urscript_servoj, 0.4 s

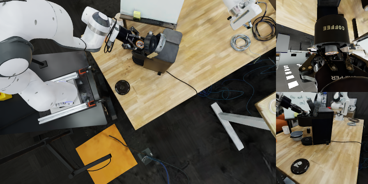R joints 26 12 -2 -134 -95 132 139, 583 108 291, 69 -50 -52, 58 81 0, 51. Camera 457 -221 1126, 2 7 -100, 95 -32 0
servoj([0.4550, 0.2088, -0.0357, -2.3395, -1.6648, 2.3124, 2.4225])
rq_move(107)

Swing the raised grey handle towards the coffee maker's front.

servoj([0.4557, 0.2061, -0.0359, -2.3378, -1.6621, 2.3135, 2.4188])
rq_move(57)
